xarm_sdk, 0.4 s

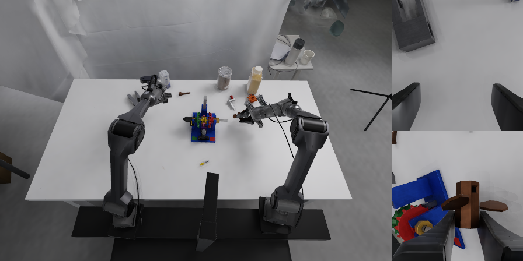R 430 -208 62, 20 72 -66, -33 -58 -74, 23. L 507 226 97, 41 23 -88, 29 -95 -12, 67. Camera -173 38 927, 52 -2 -85, -1 -100 2
right.set_servo_cartesian([429.8, -207.8, 61.6, -131.7, 7.0, -22.0])
right.set_gripper_position(183)
left.set_servo_cartesian([507.3, 226.0, 97.1, -172.5, -27.4, 13.2])
left.set_gripper_position(540)

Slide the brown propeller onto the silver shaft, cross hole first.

right.set_servo_cartesian([432.5, -207.6, 68.3, -131.8, 5.5, -22.0])
right.set_gripper_position(0)
left.set_servo_cartesian([513.2, 227.8, 103.9, -173.1, -28.9, 14.1])
left.set_gripper_position(539)
